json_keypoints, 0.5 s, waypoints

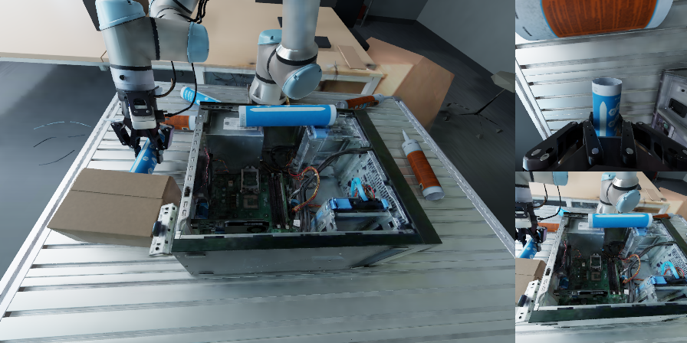R 374 -348 54, 36 -4 -93, 9 100 -1, 48. Camera 737 -123 486, -60 11 -80, 5 99 10
{"arm": {"points": [331.3, -343.6, 165.5, 371.2, -382.0, 53.8, 377.3, -314.2, 53.4]}}

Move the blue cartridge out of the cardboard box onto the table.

{"arm": {"points": [295.5, -344.2, 162.8, 335.6, -376.8, 50.8, 340.7, -320.5, 50.6]}}
